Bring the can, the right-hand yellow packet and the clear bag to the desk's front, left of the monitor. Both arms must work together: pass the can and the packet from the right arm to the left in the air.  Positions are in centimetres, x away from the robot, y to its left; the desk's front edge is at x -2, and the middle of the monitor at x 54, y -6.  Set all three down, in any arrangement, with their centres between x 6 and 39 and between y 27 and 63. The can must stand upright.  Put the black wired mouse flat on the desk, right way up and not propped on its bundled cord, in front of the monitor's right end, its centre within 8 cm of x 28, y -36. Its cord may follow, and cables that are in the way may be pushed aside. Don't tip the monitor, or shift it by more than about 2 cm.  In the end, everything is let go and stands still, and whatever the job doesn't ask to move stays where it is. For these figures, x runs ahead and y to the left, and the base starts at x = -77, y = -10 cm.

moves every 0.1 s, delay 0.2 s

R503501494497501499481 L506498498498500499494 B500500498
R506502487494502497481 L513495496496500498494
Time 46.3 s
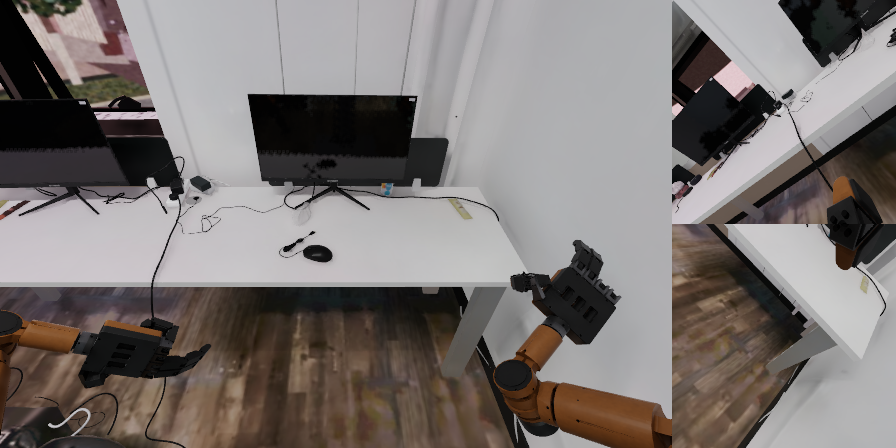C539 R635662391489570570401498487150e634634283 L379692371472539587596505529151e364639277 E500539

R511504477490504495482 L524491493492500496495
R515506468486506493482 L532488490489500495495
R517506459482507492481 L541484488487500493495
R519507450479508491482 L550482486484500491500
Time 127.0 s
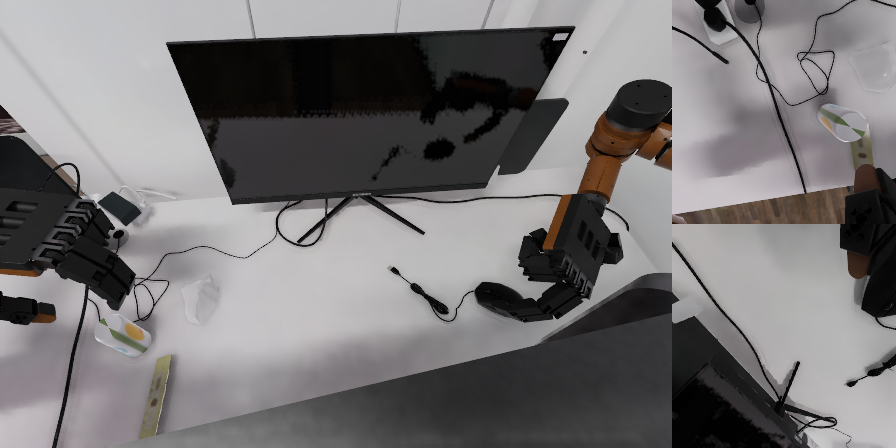C555 R598652324464588532584515552106e678590323 L397623298498595467581521555077e337622260 E488555

hold
hold
hold
hold
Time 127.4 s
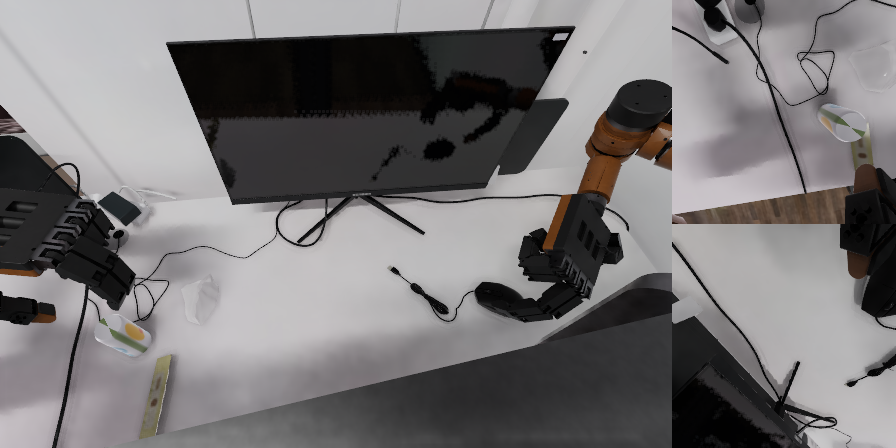C555 R598652324464588532584515552106e678590323 L397623298498595467581521555077e337622260 E488555

hold
hold
hold
hold
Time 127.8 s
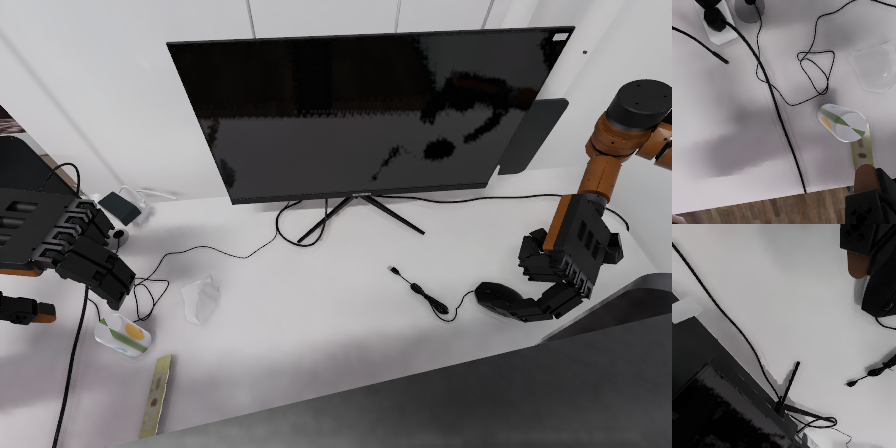C555 R598652324464588532584515552106e678590323 L397623298498595467581521555077e337622260 E488555

done
